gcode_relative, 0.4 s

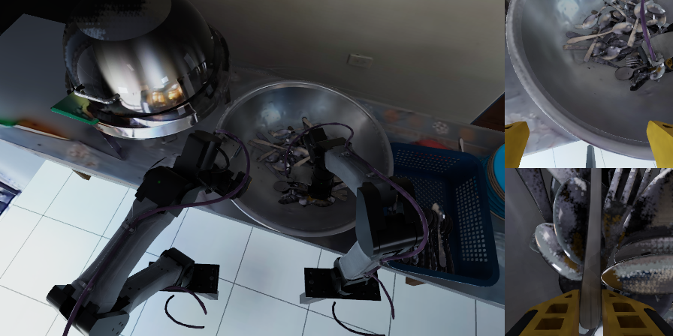R 264 -170 49, -2 -7 -100, 97 -24 -1, 13. L 235 96 246, 56 -33 -76, -51 -86 0, 93. Camera -102 12 909, 46 3 -89, 4 -100 -1

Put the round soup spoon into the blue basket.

T1 G91 G1 X-6.7 Y-9.2 Z60.5 A0.3 B-0.6 C-4.4 S0.0
T2 G91 G1 X0.0 Y0.0 Z0.0 A0.0 B0.0 C0.0 S93.0
